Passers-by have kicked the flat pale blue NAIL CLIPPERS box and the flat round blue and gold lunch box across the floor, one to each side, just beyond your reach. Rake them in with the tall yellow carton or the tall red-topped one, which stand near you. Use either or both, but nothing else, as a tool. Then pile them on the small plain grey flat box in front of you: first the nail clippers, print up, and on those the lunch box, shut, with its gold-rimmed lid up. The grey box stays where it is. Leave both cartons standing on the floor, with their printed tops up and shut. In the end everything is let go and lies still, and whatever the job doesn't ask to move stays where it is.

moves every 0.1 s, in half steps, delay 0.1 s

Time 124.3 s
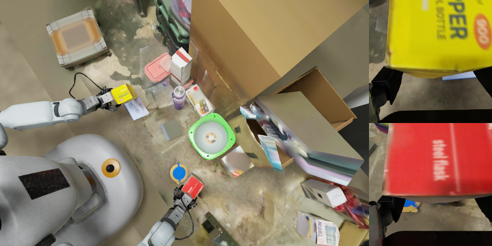C581 R508780211541578548578498437074e419701108 L413780329544577546544526414080e293703279

R386498583502512503490e450530530 L557502376496490497490
R408498568502506503490 L547502400495494498490
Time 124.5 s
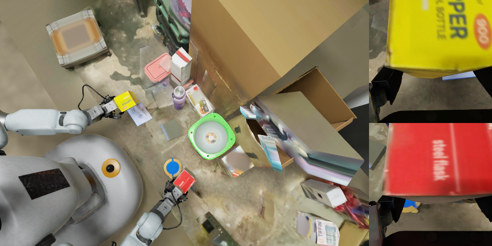C581 R498780218544578545574498432074e413704111 L418780319541577549549526417080e297707280

R433498556504502503490 L532504427e535528501
R469498527e498506505 L516502468e518512508
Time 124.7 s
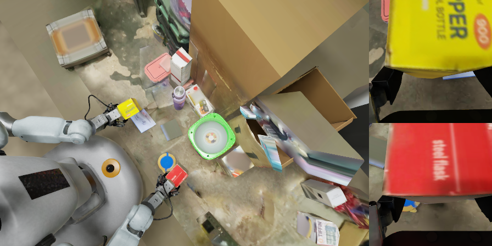C581 R489780224544578545572499431074e409707113 L422780310541578548551525417080e301711278

R485500513e511498496 L508502482
R491498508 L501504490
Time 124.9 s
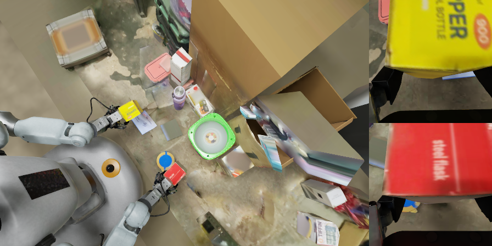C581 R488780225545578544572499430074e409707114 L423780308541578548551524417080e302712279

R492498507 L501504490
R491500505 L501504493
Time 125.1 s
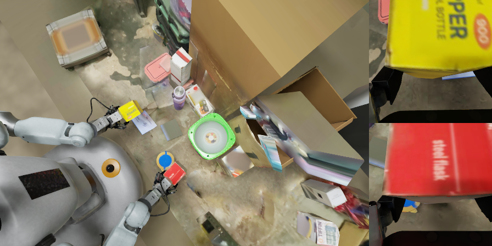C581 R488780226544578545572499430074e410707114 L423780308541578548551524417079e302712279

R491500505 L501504493
R493500504 L501504493
R495500503 L501504493
